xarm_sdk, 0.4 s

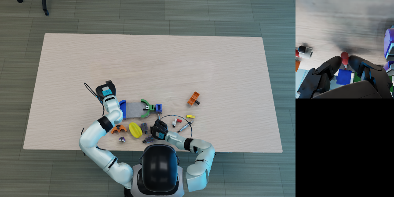R 262 -21 19, 64 -10 -76, -4 98 -17, 13, tips -10 73 124, -9 93 122, -47 42 56. L 351 232 256, -1 0 -100, 98 19 -1, 94, tips 19 25 124, 20 136 130, 46 40 54. Camera 59 57 1200, 30 0 -95, 3 -100 1
right.set_servo_cartesian([262.1, -21.2, 19.4, -167.6, 38.9, -169.6])
right.set_gripper_position(112)
right.move_thumb(-9.8, 72.9, 124.0)
right.move_index(-9.0, 92.8, 122.3)
right.move_middle(-46.9, 42.3, 55.6)
left.set_servo_cartesian([351.2, 232.2, 256.4, -179.3, -0.4, 100.7])
left.set_gripper_position(850)
left.move_thumb(18.7, 24.8, 124.2)
left.move_index(20.5, 135.6, 130.1)
left.move_middle(45.8, 39.6, 54.1)

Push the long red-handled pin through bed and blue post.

right.set_servo_cartesian([264.4, -22.0, 20.3, -164.2, 34.3, -168.6])
right.set_gripper_position(0)
right.move_index(-9.0, 93.0, 122.3)
left.set_servo_cartesian([351.2, 232.0, 256.5, -179.4, -0.4, 100.8])
